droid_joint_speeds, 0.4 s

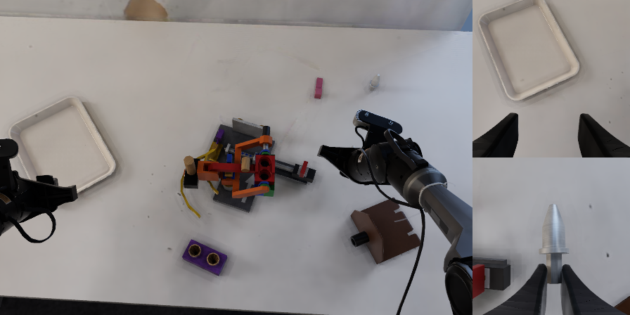R joints 8 100 -55 2 30 28, 362 -208 78, 35 8 -93, -27 -95 -18, 10. L joints 7 50 -46 -2 55 0, 227 329 242, 56 11 -82, 17 -99 -1, 47. Camera -1 -14 873, 43 4 -90, 6 -100 -2

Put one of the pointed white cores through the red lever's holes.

[0.00, 0.00, -0.06, 0.43, 0.15, 0.25, 1.00, -0.02, -0.01, 0.01, 0.03, -0.01, -0.04, 0.54]
